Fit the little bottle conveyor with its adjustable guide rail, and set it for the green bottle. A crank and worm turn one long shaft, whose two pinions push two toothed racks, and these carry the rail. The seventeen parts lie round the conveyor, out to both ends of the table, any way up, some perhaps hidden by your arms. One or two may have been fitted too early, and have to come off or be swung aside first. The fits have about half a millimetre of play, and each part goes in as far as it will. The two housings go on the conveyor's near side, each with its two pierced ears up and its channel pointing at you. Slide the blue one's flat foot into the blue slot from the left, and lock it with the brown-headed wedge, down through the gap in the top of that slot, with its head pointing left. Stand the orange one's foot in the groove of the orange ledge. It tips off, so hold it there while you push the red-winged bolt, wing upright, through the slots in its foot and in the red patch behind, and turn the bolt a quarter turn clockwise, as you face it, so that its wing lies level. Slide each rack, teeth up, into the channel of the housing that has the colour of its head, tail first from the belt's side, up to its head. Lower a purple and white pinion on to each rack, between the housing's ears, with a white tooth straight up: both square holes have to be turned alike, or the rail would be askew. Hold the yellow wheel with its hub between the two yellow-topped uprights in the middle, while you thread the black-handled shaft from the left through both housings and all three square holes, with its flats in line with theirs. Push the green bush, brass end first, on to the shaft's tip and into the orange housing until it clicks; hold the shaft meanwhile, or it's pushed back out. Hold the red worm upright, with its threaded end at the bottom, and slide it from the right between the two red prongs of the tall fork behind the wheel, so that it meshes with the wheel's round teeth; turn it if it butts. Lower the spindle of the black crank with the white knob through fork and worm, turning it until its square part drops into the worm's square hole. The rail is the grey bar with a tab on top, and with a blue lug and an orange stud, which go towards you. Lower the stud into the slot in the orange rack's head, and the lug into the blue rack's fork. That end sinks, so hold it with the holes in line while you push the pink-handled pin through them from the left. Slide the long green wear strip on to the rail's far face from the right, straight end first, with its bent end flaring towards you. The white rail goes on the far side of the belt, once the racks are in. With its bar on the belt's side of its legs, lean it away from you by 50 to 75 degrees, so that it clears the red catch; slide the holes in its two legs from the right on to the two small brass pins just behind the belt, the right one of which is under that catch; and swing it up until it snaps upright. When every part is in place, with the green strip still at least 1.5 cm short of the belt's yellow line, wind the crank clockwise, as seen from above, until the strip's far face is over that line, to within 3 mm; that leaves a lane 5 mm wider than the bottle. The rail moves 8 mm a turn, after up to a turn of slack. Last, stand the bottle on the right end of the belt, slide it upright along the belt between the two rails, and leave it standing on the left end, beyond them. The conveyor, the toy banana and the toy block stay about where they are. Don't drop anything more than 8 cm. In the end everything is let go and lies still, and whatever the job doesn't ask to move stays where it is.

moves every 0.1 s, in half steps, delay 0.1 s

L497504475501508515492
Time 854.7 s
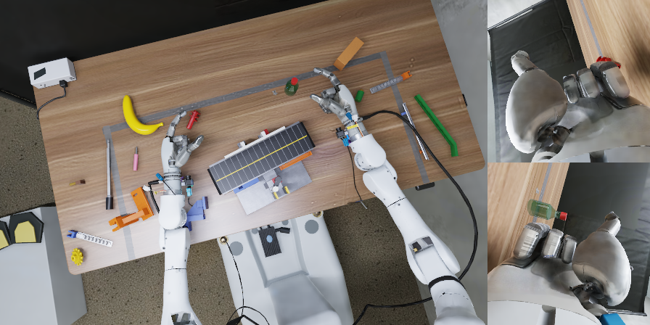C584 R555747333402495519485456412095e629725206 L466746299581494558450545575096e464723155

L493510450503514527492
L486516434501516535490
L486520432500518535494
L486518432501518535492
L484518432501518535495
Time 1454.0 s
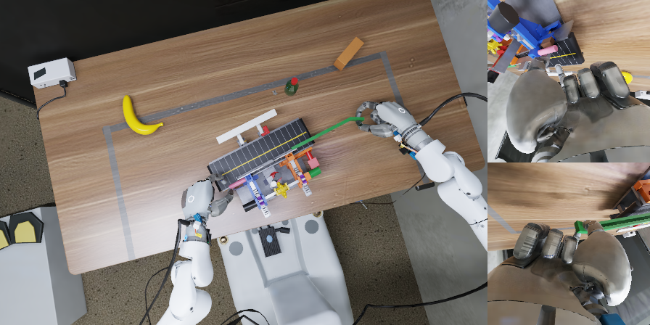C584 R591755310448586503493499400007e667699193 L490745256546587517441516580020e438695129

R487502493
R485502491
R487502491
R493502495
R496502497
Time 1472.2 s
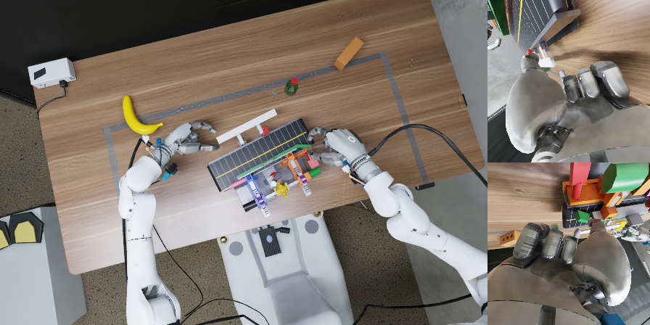C584 R552748288448586503492499400026e660709193 L479758293584551482480560577060e451704178

L508514500
L511514498
L507512497
L503510496
L498508498
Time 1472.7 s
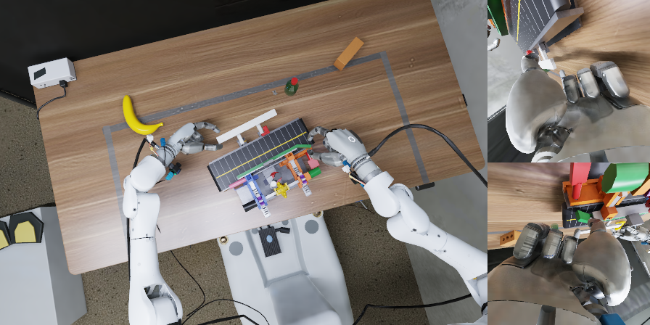C584 R552748288448586503492499400026e660709193 L481760293584551482481560577060e451704178

L498506498
L496504497
L496506497
L496506497
L494506499
L494506499
L494504499
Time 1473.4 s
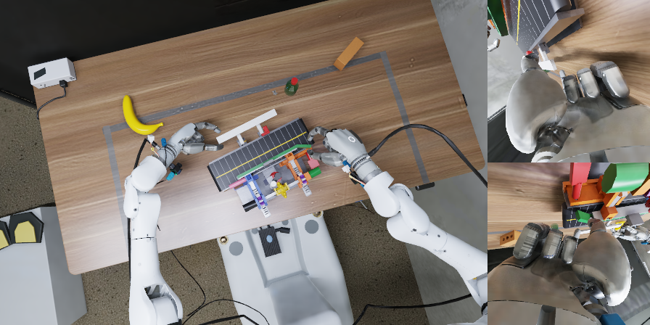C584 R552748288448586503492499400026e660709193 L481760293584551482481560577060e451705178

L496502499
L496502499
L496504499
L494504499
L494504499
L508504489496500499500
L522502480
L529500475
L525500474
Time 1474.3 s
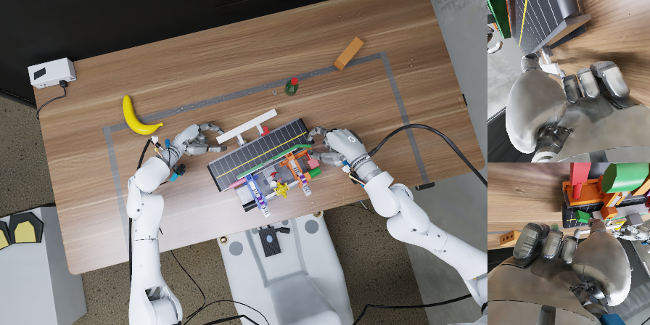C584 R552748288448586503492499400026e660709193 L486759290584550481481561577060e451705175

L514488478
L503474482
L499468482
L500468478
L506476471
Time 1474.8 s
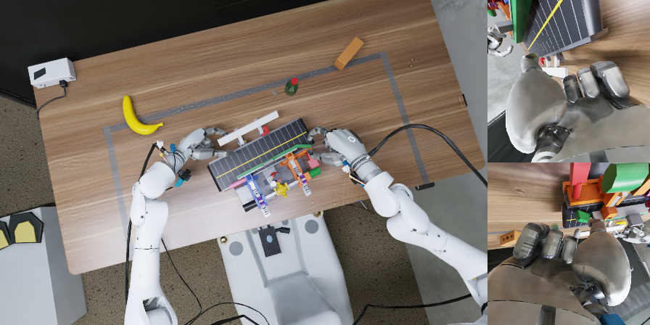C584 R552748288448586503492499400026e660709193 L490753286585550480482561577060e448706169

L506482467
L506494469
L503500474
L502504480
L499502482
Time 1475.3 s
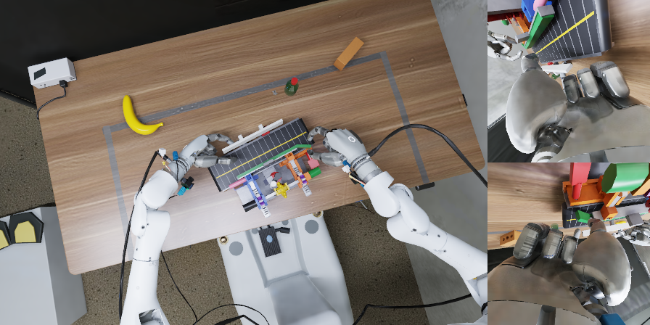C584 R552748288448586503492499400026e660709193 L493749281584550481482561577060e445706163

L498502487
L498504487
L498504487
L498504487
L496506491
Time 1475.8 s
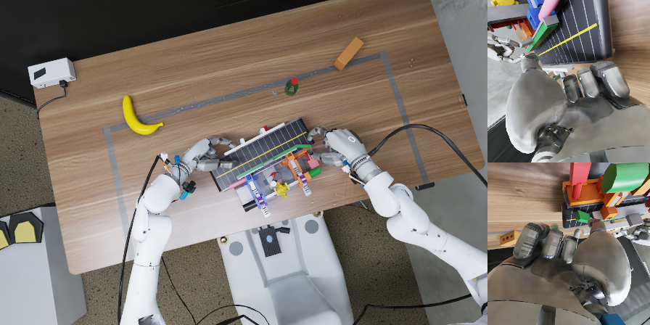C584 R552748288448586503492499400026e660709193 L494749278584550481481561577060e445706161

L495506493
L495506493
L497506493
L497506493
L497506493
L497506493
L497506493
L497506495
L497506495
L497506495
L497506495
L497506495
R509500504486506508500 L484502499
R521500508473514513500 L473498503
R528500513466518516506 L462488495
R526496515466518516506 L457478492
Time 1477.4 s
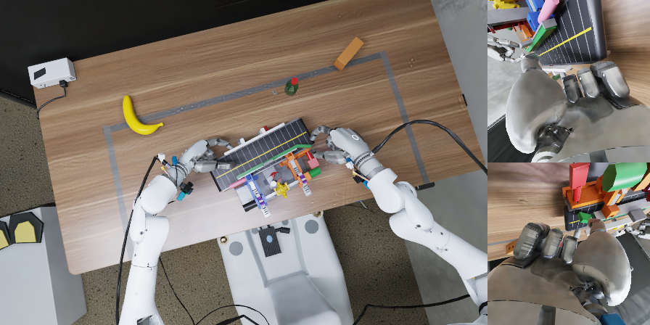C584 R555748288444583495487486402027e659711193 L491749277585549480482562576060e444705160

R525494517468518516506 L452474487
R524492515470518519500 L456478484
R524498511468518518500 L471488490
R525502509468516516500 L486496497
R521502508468516516500 L496498501
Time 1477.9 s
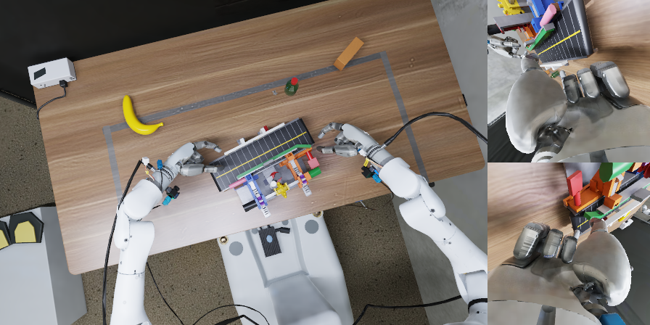C584 R561749290431570482477455414033e654715193 L483744274585550480481562576060e441702157

R519504506468518516500 L498498502
R518508499468518518500 L498498502
R517510497468518518500 L498498502
R516516491466518518500 L495496503
R512516488466516518500 L495496503
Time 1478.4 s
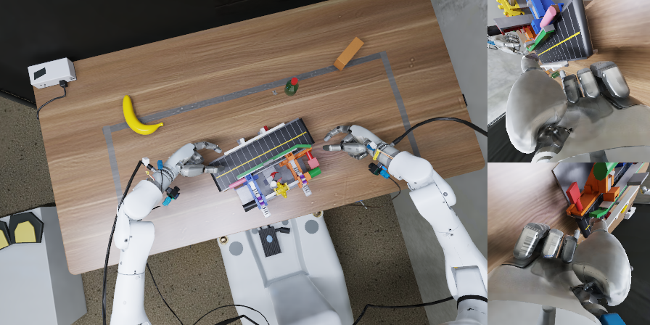C584 R567753289419553475474429435033e649718195 L483744274584550480481562576060e441702157

R511520484466516518500 L497498504
R511524484468518516500 L497498504
R508528479468518516500 L497498504
R507530475466518518500e515492497 L497498504
R513532476466518516500 L497498504
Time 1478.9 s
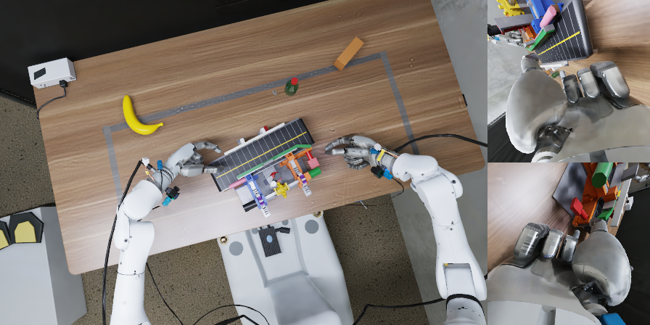C584 R568759283408529475480408466033e645721194 L483744274584550480481562576060e441701157

R522534480471516511500 L497498504
R517526487480510506500
R500516490487506504500
R489512492493504503500
R485510491495502503500
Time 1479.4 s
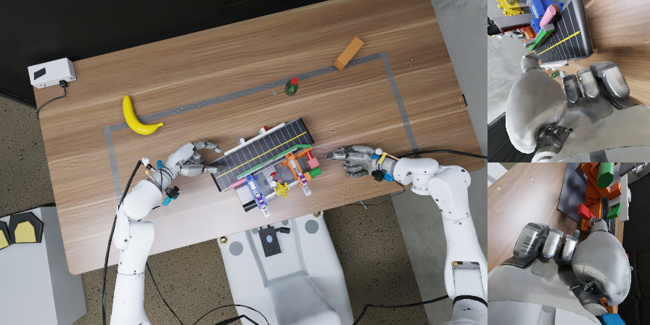C584 R570764280404520479484403482033e649719194 L483744274584550481481562576060e441701157

R485510491495502503500
R483508491493502503500e510492502
R483508491495502503500e515488505
R491510492496502499500
R496510491
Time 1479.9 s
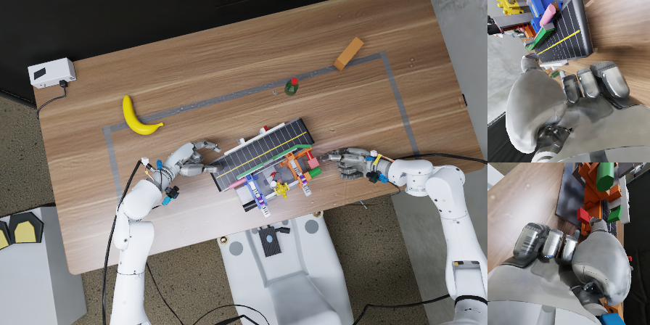C584 R567765279403517480485402486033e649719194 L483744274584550481481562576060e441701157

R495502495e504496501
Re507494503
hold
R498504498
R498504498
